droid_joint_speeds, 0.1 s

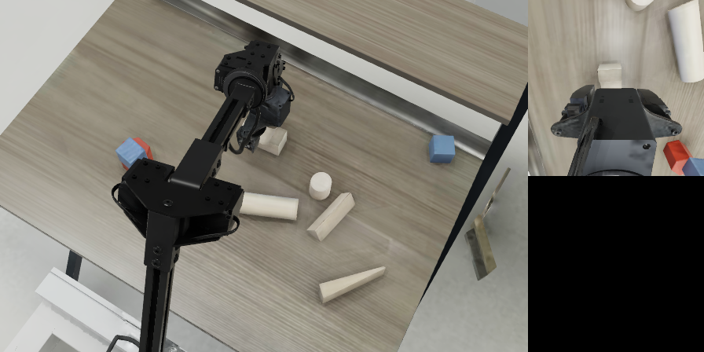R joints 15 32 -8 -1 68 102, 385 102 45, -3 -1 -100, -100 -5 3, 51. Camera -4 -149 857, 36 23 -90, 53 -85 0

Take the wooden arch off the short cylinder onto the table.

[0.00, -0.08, -0.17, 0.00, 0.23, -0.01, 0.00]
